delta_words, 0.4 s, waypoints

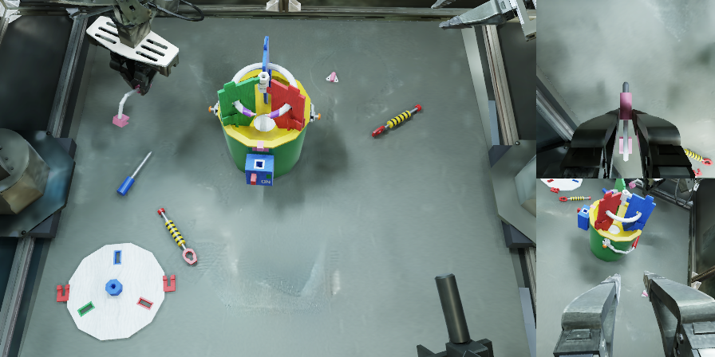R 236 527 506, -85 53 -6, -26 -30 92, 22. L -234 739 544, -7 100 -5, 90 4 -43, 13. Camera 836, -1 90 44, 100 1 0

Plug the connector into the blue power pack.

R right 0 tipaway 0 open 1 L right 38 up 91 near 28 tipaway 4 cw 24 tipleft 12 close 13
